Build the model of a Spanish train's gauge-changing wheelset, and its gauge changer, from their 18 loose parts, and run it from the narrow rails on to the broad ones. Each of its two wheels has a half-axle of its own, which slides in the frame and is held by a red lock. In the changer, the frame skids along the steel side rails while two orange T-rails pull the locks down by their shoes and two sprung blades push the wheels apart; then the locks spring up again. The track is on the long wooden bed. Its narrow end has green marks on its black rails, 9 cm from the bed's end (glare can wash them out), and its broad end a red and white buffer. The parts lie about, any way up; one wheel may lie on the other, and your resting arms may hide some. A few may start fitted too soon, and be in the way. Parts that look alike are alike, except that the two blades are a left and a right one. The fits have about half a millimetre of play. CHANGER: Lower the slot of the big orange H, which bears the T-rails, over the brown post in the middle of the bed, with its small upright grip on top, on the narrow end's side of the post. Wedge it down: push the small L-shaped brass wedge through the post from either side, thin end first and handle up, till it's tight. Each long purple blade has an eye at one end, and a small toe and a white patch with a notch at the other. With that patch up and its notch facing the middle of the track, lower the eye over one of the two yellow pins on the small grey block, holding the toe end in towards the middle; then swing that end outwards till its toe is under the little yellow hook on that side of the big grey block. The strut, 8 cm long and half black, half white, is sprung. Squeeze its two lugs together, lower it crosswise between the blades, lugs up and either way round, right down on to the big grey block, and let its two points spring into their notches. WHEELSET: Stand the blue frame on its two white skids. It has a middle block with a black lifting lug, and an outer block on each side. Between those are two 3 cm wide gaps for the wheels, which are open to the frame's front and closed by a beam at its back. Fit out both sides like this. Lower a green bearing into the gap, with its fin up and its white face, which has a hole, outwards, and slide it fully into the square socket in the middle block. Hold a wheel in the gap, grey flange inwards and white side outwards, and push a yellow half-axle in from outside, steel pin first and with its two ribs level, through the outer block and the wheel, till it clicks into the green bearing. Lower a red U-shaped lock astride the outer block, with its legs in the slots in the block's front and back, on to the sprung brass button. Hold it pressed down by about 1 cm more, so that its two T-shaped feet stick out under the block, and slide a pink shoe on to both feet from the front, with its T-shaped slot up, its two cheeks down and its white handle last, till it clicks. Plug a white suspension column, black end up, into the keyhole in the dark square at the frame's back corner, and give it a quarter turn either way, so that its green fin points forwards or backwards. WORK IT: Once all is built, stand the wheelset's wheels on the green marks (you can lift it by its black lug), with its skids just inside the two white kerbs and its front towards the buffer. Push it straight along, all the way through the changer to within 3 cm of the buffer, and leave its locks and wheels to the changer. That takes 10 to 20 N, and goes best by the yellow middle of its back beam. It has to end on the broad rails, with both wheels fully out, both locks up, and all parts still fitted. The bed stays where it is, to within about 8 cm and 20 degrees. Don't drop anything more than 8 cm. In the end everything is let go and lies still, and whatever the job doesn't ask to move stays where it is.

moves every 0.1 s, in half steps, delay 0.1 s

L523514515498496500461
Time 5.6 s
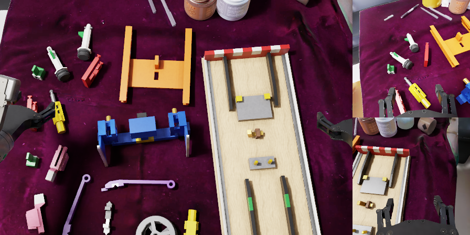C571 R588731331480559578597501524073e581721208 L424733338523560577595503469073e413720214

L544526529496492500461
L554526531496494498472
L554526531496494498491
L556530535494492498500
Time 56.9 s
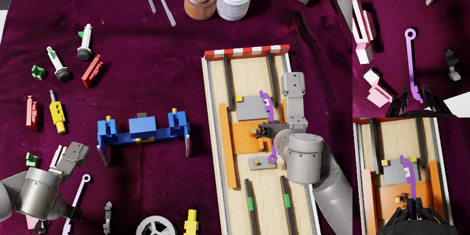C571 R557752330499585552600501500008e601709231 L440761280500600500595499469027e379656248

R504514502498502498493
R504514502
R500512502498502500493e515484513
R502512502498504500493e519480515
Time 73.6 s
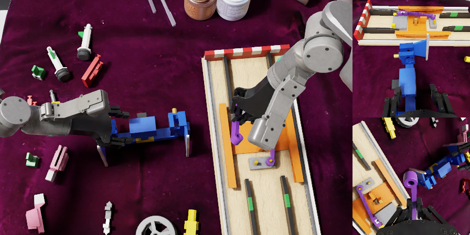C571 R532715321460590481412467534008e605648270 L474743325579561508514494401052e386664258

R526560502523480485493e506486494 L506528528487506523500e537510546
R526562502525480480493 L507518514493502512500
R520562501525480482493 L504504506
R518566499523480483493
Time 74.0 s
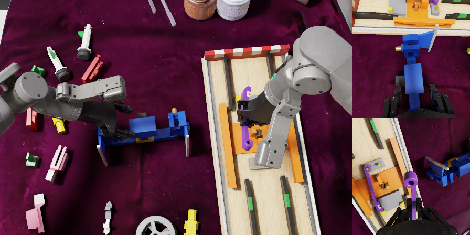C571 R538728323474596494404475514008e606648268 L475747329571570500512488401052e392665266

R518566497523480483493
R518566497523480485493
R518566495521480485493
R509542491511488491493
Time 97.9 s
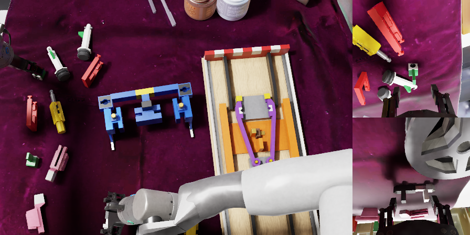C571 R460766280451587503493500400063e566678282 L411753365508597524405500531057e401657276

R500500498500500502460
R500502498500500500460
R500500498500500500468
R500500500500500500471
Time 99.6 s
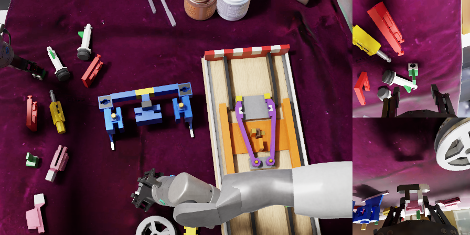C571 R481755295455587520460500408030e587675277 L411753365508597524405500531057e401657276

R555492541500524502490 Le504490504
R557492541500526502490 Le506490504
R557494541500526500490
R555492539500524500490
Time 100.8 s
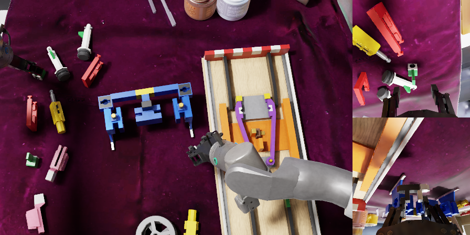C571 R515751320471587540419500442030e606674265 L411753365508597524405500531057e402656276

R557494541500524500490
R561492544500526500490
R561492544500526500490
R559492544500526500490
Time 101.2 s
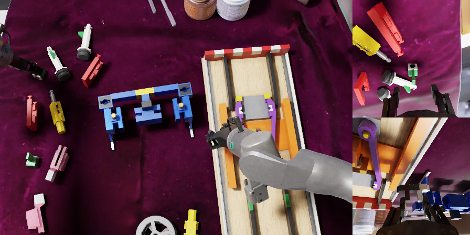C571 R527750328479587544410500457030e609673262 L411753365508597524405500531057e402656276

R561492546502526500490
R557492545502524500490
R557496541500524500490
R551496539500522500490
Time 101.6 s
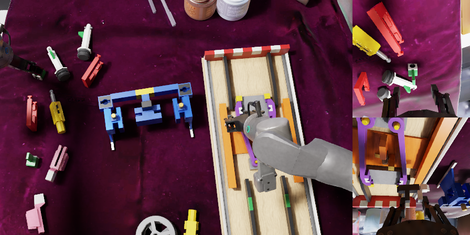C571 R538750336487587547404500473030e610672261 L411753365508597524405500531057e402656276

R544496533500518498490
R536496528502516498490e500510496
R523498521502510500490e500510496
R513510511500506502490
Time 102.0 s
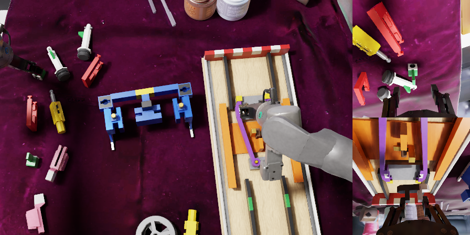C571 R546749342493587549401501485030e610673261 L411753365508597524405500531057e402656276

R510514507500506500490
R508514505
R506514506500504500490
R506514506
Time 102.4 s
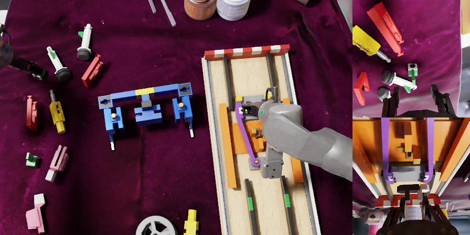C571 R548751343495587549401500489030e610674261 L411753365508597524405500531057e402656276

R506512504500504500490
R506512504
R506510504
R504506502
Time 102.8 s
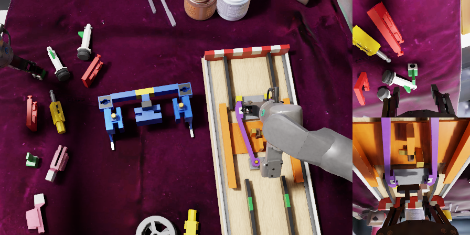C571 R550754344496587549400500491030e610675261 L411753365508597524405500531057e402656276

hold
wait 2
R500504500
R502510500500502500490
R502514500
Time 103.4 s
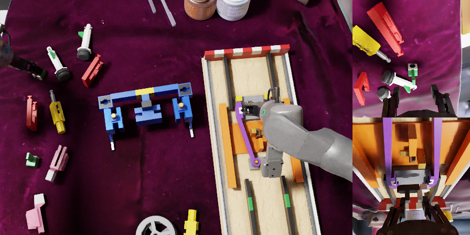C571 R550755345496587549400500491030e609675261 L411753365508597524405500531057e402656276

R500514498
R500512498
R500512500
R500514500
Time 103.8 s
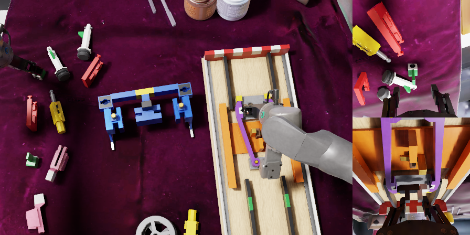C571 R550757344496587549400500492030e609676261 L411753365508597524405500531057e402656276

R500512500
R500512498
R500512500
R498510500
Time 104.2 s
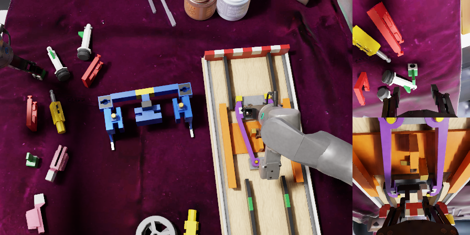C571 R550760344496587549400500492030e609677261 L411753365508597524405500531057e402656276

R500506500
hold
hold
hold
R500502498500500500535 L500500500500500500464
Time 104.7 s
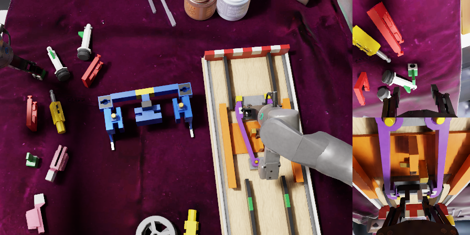C571 R550760345496587549400500492030e608677261 L411753365508597524405500531057e402656276

R500502498500500500535 L500500500500500500464
R500502498500500500529 L500500500500500500475
R500500498500500500510 L500500500500500500493
hold
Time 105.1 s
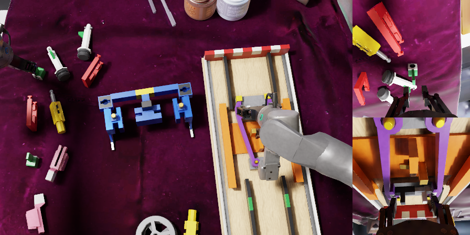C571 R550761344496587549400500492062e608677261 L411753365508597524405500531023e402656276

hold
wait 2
L502516506500502500500
L505528510502504498500
L500534506
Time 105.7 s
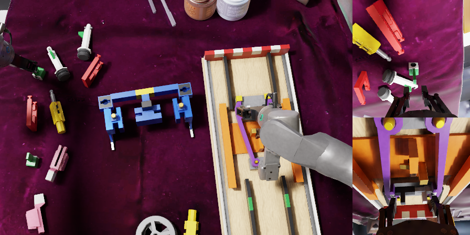C571 R550761344496587549400500492063e608677261 L412755366510596525405501532023e403657277

L496530502
L498524504
L498518502
L498516502
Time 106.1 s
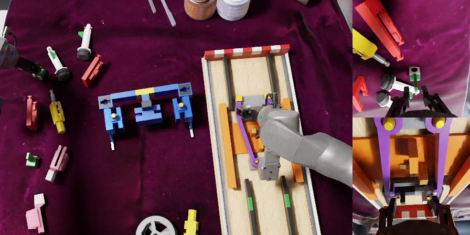C571 R550761344496587549400500492063e608677261 L412760368510596525406501533023e406660279

L498516502
L498518502
L498518500
L498510498
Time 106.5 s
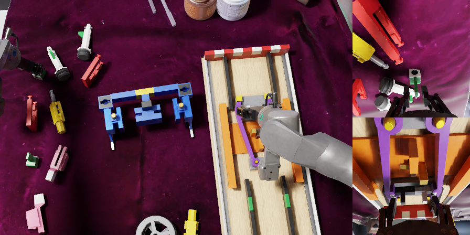C571 R550761344496587549400500492063e608677261 L413762368510596525406501533023e407662280

L498504498
hold
hold
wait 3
L498502500500500502478
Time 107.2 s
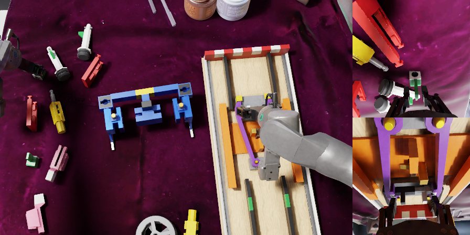C571 R550761344496587549400500492063e608677261 L413763368510596525406501533023e408663280

L498502500500500502478
L500500500500502500488
hold
hold
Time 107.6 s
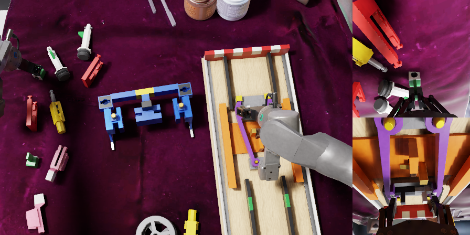C571 R550761344496587549400500492063e608677261 L412763368509596525406500533006e408663280

hold
R501476486500498500500 L502470502500502500496
R500452472498496498500 L502440502500506500496
R483458459498488498500 L505424512500514500496
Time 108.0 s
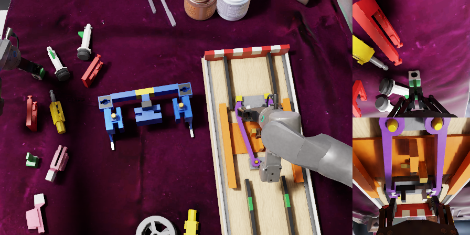C571 R551758342496587549400501491063e610676260 L412760368510596525406500535006e408661280

R465474450496480498500 L505426520500518500496
R460484440494478496500 L507426524502520500496
R476490463496486498500 L503452518502512500496
R472498464496486498500 L507454516502512500496
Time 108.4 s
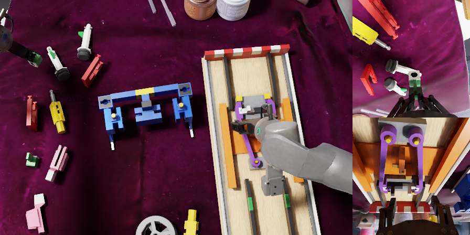C571 R545752333492589546402502480063e612674258 L414746371513596523411501546006e409654281

R463500450496482496500 L515442517500520500496
R452500441494478496500 L520426525502522500496
R470500464496486498500 L511454517502512502496e512496505
R470500464496486498500 L528474498502512502496e488490493
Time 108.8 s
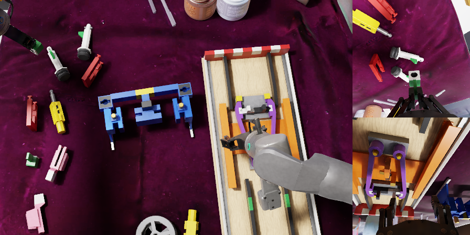C571 R538752324489590542405503468063e612673258 L417735374515596521418500558006e413650283

R459502450494480498500 L559476484500516496496
R448504441494476498500 L571470480500522498496
R450504441494476496500e488516507 L568478474500524498496
R452502443494476496500e485518509 L566492468500522500496
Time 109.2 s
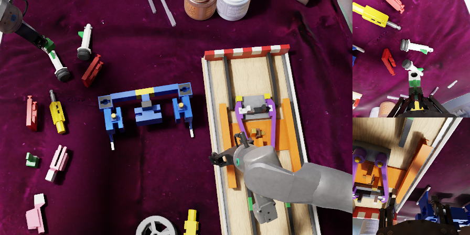C571 R530752314485592537410503456063e611674259 L427731371518596519426501567006e410647282

R450502443494478498500 L566496466502522500496
R470502464496486498500 L545496475500514498496
R469504460496486498500 L540498473500514498496
R461504450494482496500 L552500465500520500496
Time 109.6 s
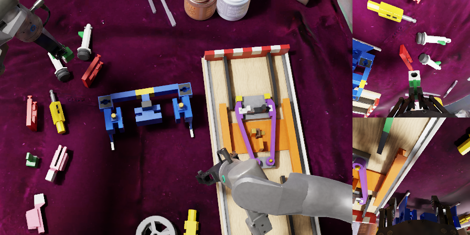C571 R522752306482593532417504445063e608676261 L437731365521596517435501576006e408643280

R450504439492476497500 L565498456500524500496
R470502462496484498500 L542496473500514498496
R470502464496486498500 L538498472500514498496e487500491
R461502452496482496500 L546500459502518500496
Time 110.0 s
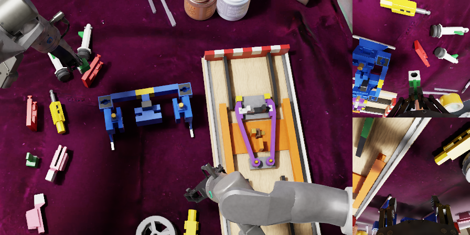C571 R515753297481594527424503435063e604678264 L447731359522596514445500584006e406641278

R452502441494476496500 L561502448500522498496
R472502462496484498500 L538500468500514498496
R472502464496486498500 L536500468500514500496
R461504452496482496500 L543502457500518500496
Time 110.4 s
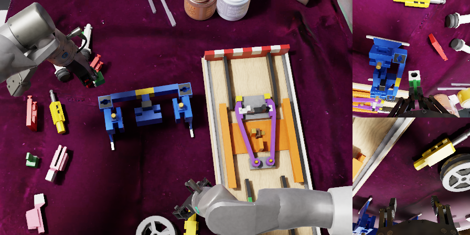C571 R508753288479596521433502426063e599679268 L455732351524596511456501590006e405641277

R450504441494476496500 L555502446500522500496
R470502462496484498500e471488524 L534500466502514500496
R479508477498490500500e477486519 L534502466500514498496
R481514479498490498500 L540506459500518498496
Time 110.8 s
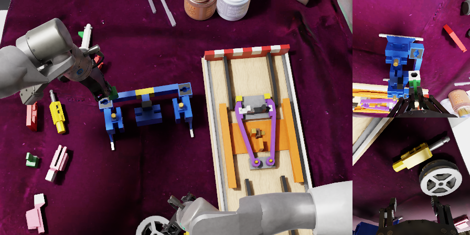C571 R501753280479596516442501419063e593680272 L463732343525596509466501594006e404640276

R479516477496490498500 L543506457500518500496
R481512481498492498500 L536504466502516500496
R489508489 L521500481502510500496
R498506494e493486508 L510512493500506500496
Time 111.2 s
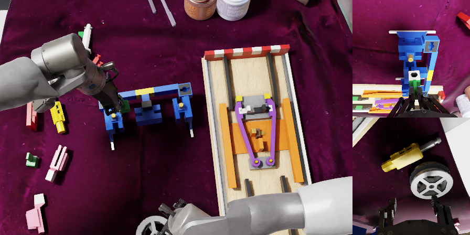C571 R497755276478597514447500415063e589680274 L470734335526596506477500597006e404640276

R502504498e497482510 L504520500
L502524498500504500496
L500520498
L500516498500504500496
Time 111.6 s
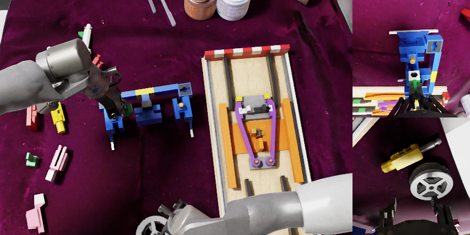C571 R497756276479597514447501415063e588678276 L471737334526596505481500598006e405641277

L500516500
L500516500
L500516498500502500496
Re496486506 L500512498
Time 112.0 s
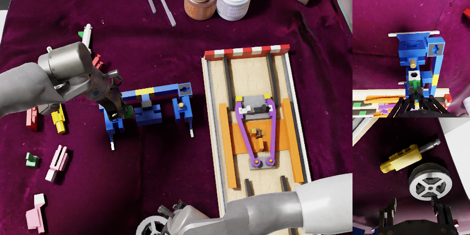C571 R497756275479597514447500415063e588678276 L471740334527596505482500598006e405642278

Re496488506 L500506500
hold
hold
hold
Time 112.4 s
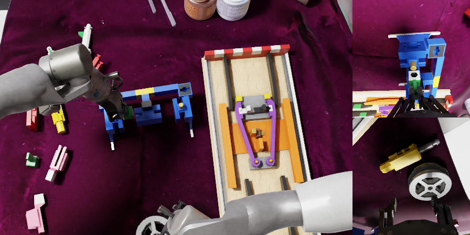C571 R497756275479597513447500415063e587676276 L471741334527596505483500599006e405643278

hold
L500506500
L500512500
L500514498
L500514498
L500514500
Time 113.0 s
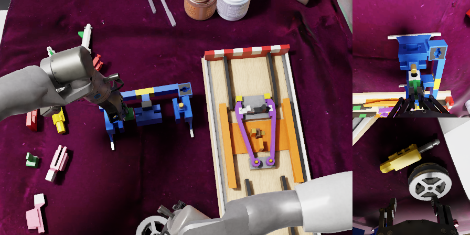C571 R497756275479597513447500415063e587676276 L471744334527596505483500599006e406644278

L498512500
L498512500
L500514500
L500514498
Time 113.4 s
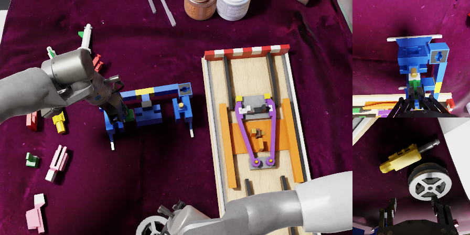C571 R497756275479597513447500415063e587676276 L471746334527596505483500599006e406645279

L500514498
L498514500498502500496
L498514500
L498514500
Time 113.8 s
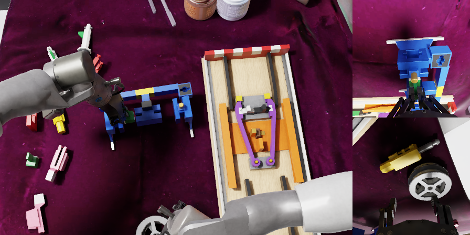C571 R497756275479597513447500415063e587676276 L471749334527596504484500599006e407646279

L500514498
L500512498
L500506500
hold
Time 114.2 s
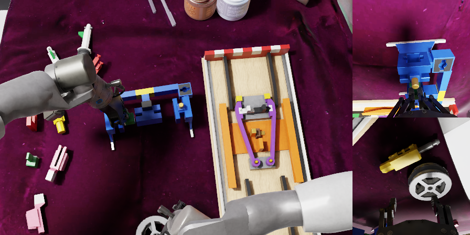C571 R497756275479597513447500415063e587676276 L471751334527596504484501599006e407647280

L502500500
L504500500
L508500500
L512500501
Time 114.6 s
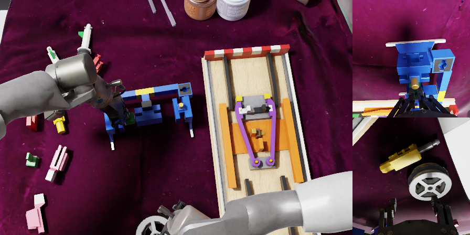C571 R497756275479597513447500415063e587676276 L471751334527596504484501599006e407648280

L512500501
L514498503
L514498503
L514500501
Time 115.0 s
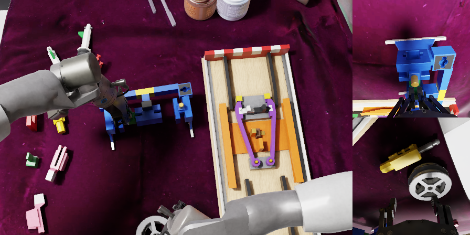C571 R497756275479597513447500415063e587676276 L473751335526596504484501599006e409648281

L500500500
L500500500
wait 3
L496500498
L492500499
L494500498
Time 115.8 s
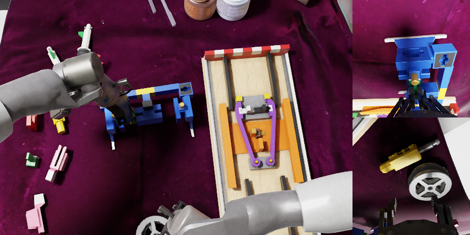C571 R497756275479597513447500415063e587676276 L474751335527596504484501599006e409648281

L496500498
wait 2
L502498500
L506498500500500502496
L510498501
